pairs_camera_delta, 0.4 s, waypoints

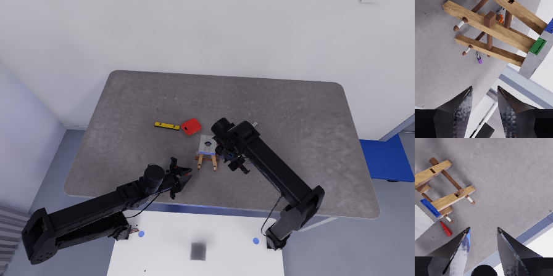R 73 87 845, -8 39 92, 64 73 -26, 27. L -69 138 878, 75 -20 64, 10 -91 -39, 26. Camera 973, 0 -50 -86

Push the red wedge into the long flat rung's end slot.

R: position x=+7 y=+9 z=-4 rotation rx=-8.2 ry=-2.3 rz=+11.5 grip=-2 | L: position x=-7 y=+18 z=+33 rotation rx=+13.2 ry=-17.5 rz=+17.2 grip=-1
